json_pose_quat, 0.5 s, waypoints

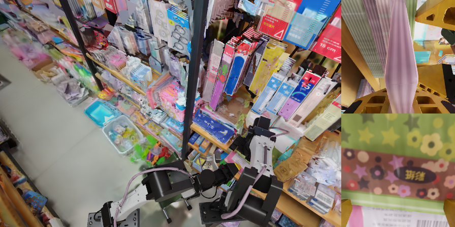R 198 -349 84, 11 -10 -99, -73 -69 -1, 94. L 159 -308 59, 33 -94 -3, 1 -3 100, 11. Camera -121 -16 956, 55 -2 -84, -8 -100 -3
{"right": {"position": [0.198, -0.349, 0.084], "rotation": [0.023, 0.916, -0.395, 0.069], "gripper": 0.094}, "left": {"position": [0.159, -0.308, 0.059], "rotation": [0.686, 0.707, 0.121, 0.119], "gripper": 0.011}}

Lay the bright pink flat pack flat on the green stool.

{"right": {"position": [0.187, -0.340, 0.101], "rotation": [0.023, 0.913, -0.405, 0.051]}, "left": {"position": [0.160, -0.308, 0.061], "rotation": [0.687, 0.702, 0.129, 0.132], "gripper": 0.000}}
